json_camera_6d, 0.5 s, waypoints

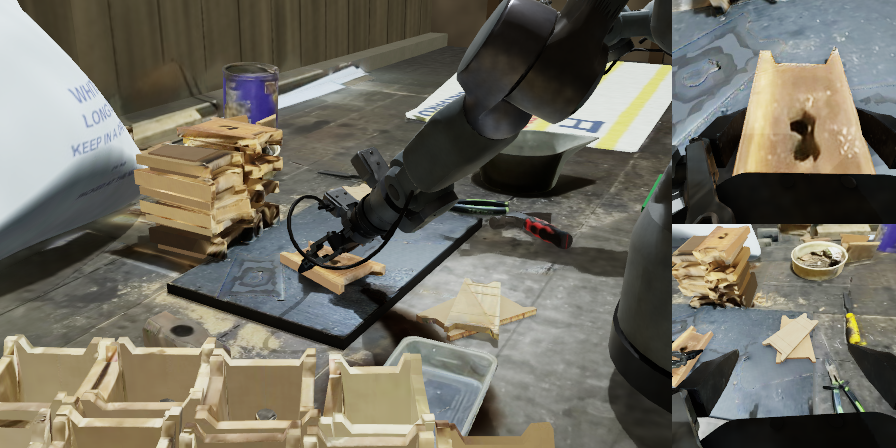R 226 -219 1321, -76 40 51, 39 -36 85, 101. L -29 67 1213, -52 46 72, 69 -27 67, 92. Camera 551, 0 -92 -38
{"right": {"position": [0.226, -0.219, 1.321], "rotation": [-0.523, -0.843, -0.122, 0.386, -0.363, 0.848], "gripper": 0.101}, "left": {"position": [-0.029, 0.067, 1.213], "rotation": [-0.504, -0.846, 0.172, 0.689, -0.274, 0.671], "gripper": 0.092}}

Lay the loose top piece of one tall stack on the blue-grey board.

{"right": {"position": [0.226, -0.219, 1.321], "rotation": [-0.523, -0.843, -0.122, 0.386, -0.363, 0.848], "gripper": 0.101}, "left": {"position": [-0.029, 0.067, 1.213], "rotation": [-0.501, -0.848, 0.174, 0.692, -0.272, 0.669], "gripper": 0.101}}
